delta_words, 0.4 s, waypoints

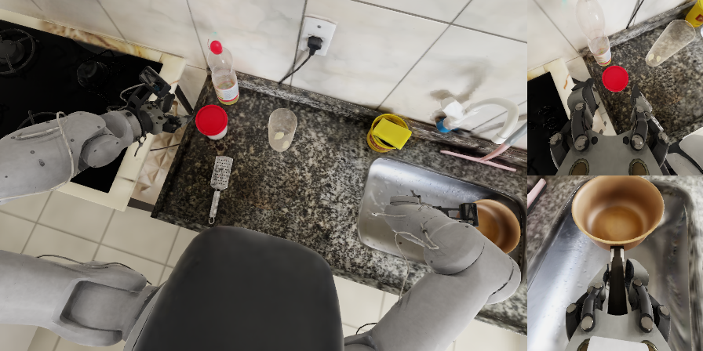R 612 920 55, 85 52 -7, -8 0 -100, 27. L -225 683 345, 53 62 58, 74 0 -68, 59. Camera 943, 0 97 23, 100 0 0

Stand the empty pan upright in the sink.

R right 1 down 41 tipaway 0 close 27 L right 0 open 1
